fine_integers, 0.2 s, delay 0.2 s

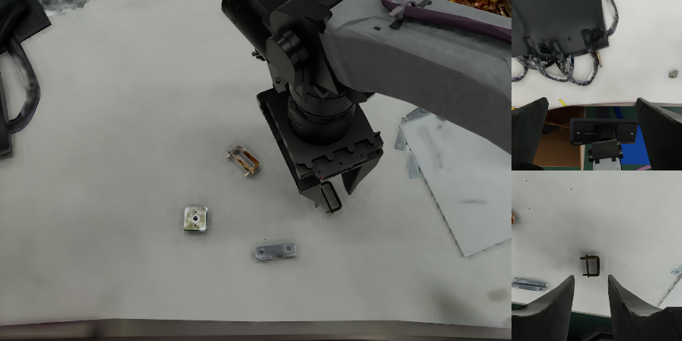R 234 -61 25, -1 0 -100, 38 -93 0, 33. L 270 305 306, 44 0 -90, 2 -100 1, 87. Camera 0 -2 703, 35 2 -94, 0 -100 -2
23422,-6132,2535,-30819,-6016,139,3262,27005,30488,30638,30540,412,7120,8700

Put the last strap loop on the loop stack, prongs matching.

23416,-6132,1378,-30841,-6174,269,3242,27013,30500,30659,30540,412,7120,8700
